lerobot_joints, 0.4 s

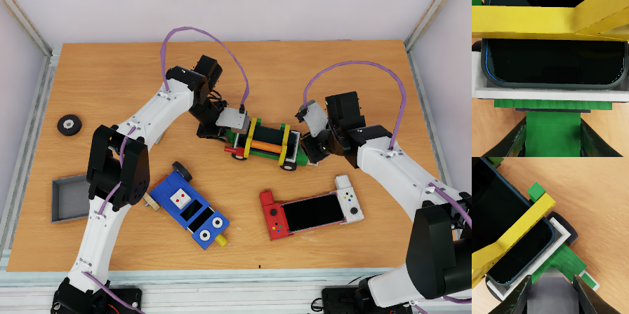R joints 11 95 61 -27 -11 -16, 380 -192 88, 42 28 -86, 53 -85 -2, 30. L joints -27 145 126 -64 28 75, 425 11 37, -11 -47 -88, -97 23 0, 34. Camera 0 -3 863, 40 -1 -92, -1 -100 1
{"right_j1.pos": 11.5, "right_j2.pos": 95.3, "right_j3.pos": 60.9, "right_j4.pos": -26.6, "right_j5.pos": -10.6, "right_j6.pos": -16.4, "right_grip.pos": 32, "left_j1.pos": -26.6, "left_j2.pos": 144.7, "left_j3.pos": 125.8, "left_j4.pos": -64.4, "left_j5.pos": 27.9, "left_j6.pos": 75.2, "left_grip.pos": 36}

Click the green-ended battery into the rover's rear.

{"right_j1.pos": 11.4, "right_j2.pos": 95.2, "right_j3.pos": 60.5, "right_j4.pos": -26.1, "right_j5.pos": -10.9, "right_j6.pos": -16.0, "right_grip.pos": 17, "left_j1.pos": -26.8, "left_j2.pos": 144.2, "left_j3.pos": 125.9, "left_j4.pos": -64.5, "left_j5.pos": 25.8, "left_j6.pos": 74.6, "left_grip.pos": 21}
